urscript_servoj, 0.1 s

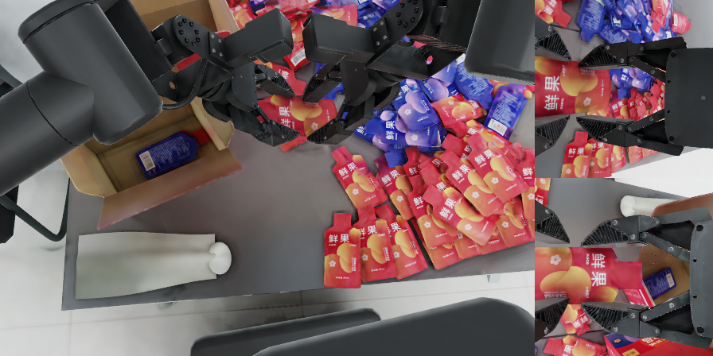R joints -99 -50 100 -114 -60 48 35, 436 -58 220, 1 46 -89, 100 -4 0, 62. L joints -75 40 -74 -110 42 52 -45, 436 -21 228, -3 -63 -78, -100 4 0, 63. Camera 150 49 833, 30 -4 -95, -13 -99 0
servoj([-1.7251, -0.8648, 1.7368, -1.9892, -1.0423, 0.8411, 0.6186]) # right
rq_move(108) # right
servoj([-1.3099, 0.6946, -1.2933, -1.9170, 0.7387, 0.9066, -0.7834]) # left
rq_move(105) # left

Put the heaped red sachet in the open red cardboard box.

rq_move(125) # right
servoj([-1.3099, 0.6956, -1.2932, -1.9179, 0.7392, 0.9067, -0.7831]) # left
rq_move(131) # left
